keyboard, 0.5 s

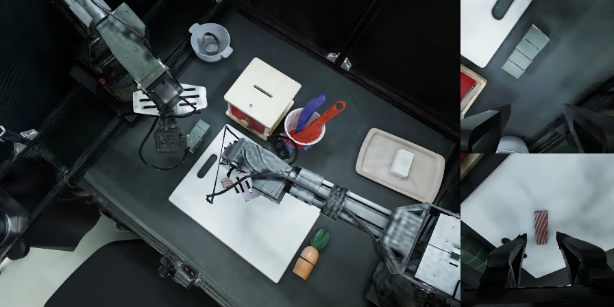R 10 649 101, 1 100 -1, 37 -1 -93, 47. L -131 567 251, -1 99 15, -100 0 -7, 59. Camera 703, -2 97 24, 100 2 0

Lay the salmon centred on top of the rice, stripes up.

R> a7 f44 s5 q1
